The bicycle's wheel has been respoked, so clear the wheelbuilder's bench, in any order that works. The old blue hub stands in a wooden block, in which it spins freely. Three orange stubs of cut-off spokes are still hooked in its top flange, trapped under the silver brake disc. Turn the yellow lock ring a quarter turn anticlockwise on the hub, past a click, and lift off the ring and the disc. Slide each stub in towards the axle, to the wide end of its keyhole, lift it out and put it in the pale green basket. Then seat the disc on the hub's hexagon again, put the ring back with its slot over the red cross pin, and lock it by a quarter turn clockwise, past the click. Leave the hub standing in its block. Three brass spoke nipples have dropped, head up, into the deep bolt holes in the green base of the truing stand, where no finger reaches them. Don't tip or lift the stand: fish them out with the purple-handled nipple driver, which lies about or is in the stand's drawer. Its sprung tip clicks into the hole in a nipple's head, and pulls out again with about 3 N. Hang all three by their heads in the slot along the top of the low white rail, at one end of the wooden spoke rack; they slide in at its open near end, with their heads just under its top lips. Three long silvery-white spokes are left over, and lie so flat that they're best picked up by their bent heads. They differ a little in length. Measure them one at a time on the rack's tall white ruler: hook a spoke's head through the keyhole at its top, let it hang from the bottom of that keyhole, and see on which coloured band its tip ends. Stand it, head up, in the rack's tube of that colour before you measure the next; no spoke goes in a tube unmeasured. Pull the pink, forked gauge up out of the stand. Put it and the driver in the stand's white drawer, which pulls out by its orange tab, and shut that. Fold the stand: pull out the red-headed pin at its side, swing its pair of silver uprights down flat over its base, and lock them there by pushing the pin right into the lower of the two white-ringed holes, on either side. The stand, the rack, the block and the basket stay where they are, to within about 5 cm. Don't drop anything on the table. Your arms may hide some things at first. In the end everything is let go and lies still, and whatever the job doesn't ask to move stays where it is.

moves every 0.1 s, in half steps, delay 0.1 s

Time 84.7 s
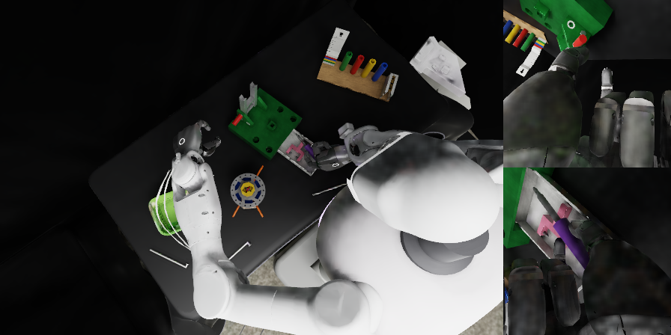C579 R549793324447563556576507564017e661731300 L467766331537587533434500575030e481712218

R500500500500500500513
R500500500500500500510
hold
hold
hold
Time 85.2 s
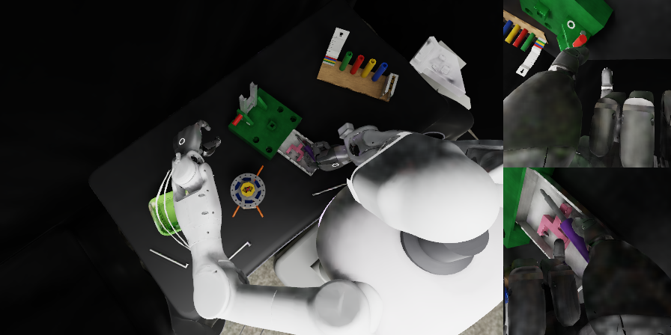C579 R549793324447563557576507564025e661730300 L467766331537587533434500575030e481712218

R500486500
R500472500
R502448501
R503426500
R511426488
R520434477
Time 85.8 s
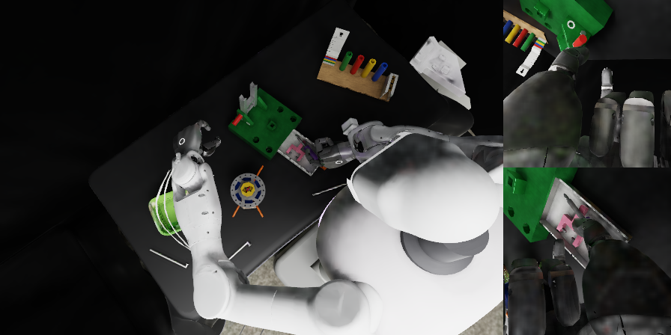C579 R549779323446563556576507564025e664728302 L467766331537587533434500575030e481712218

R514466485
R506496499
hold
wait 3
R510518487503494500500e506494502
R531556456510478497500e519484502
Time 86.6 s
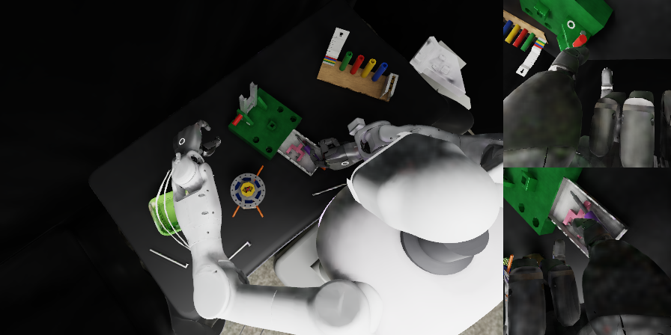C579 R552775320446562556575506566025e669724302 L467766331537587533434500575030e481712218

R553582430512466494500e527476500
R550568437506472495500e522480501
R523528472501488496500e509492502
R505504496
hold
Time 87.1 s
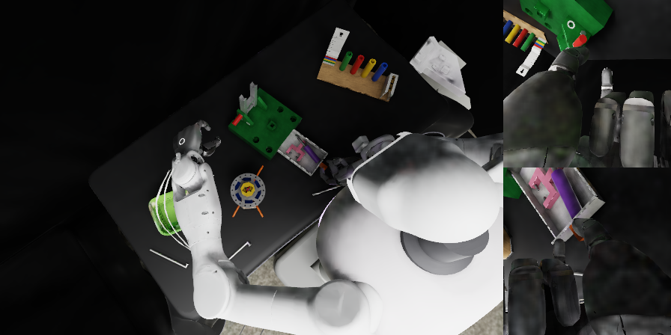C579 R561787309438562549562500579025e672721303 L467766331537587533434500575030e481712218

hold
hold
R500516500e496508495
R500550500e486520485
R500554497e485524484
R498524496e492512491
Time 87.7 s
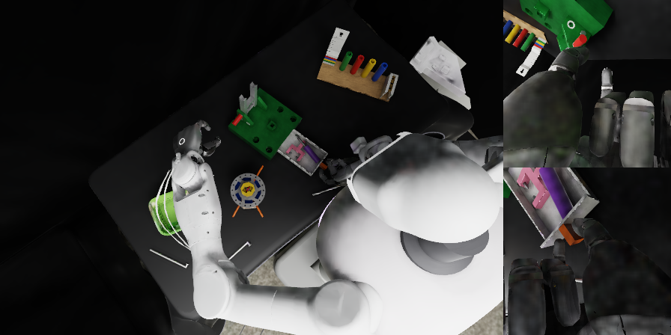C579 R561795309438562549562500579025e671723301 L467766331537587533434500575030e481712218

hold
hold
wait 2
R495500504
R491500508
R486500512
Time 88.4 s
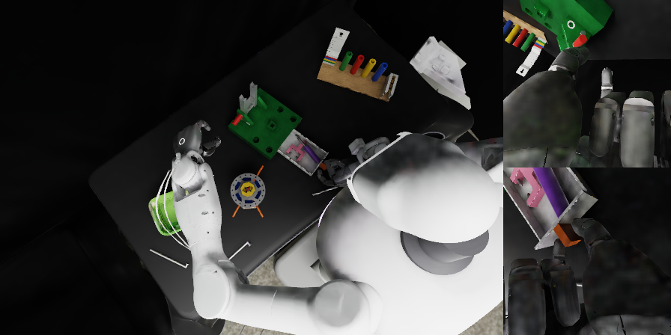C579 R560796309438562549562500579025e669725301 L467766331537587533434500575030e481712218

R479500514
R478498516
R480498517
R480498517
R477498518
